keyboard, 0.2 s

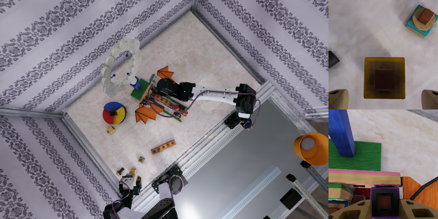R -52 822 239, -59 69 43, 48 -13 87, 23. L -199 894 -311, -2 86 51, 100 0 4, 65. Camera 950, -1 99 11, 100 1 0

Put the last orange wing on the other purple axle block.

R> a3 r4 w4 x23
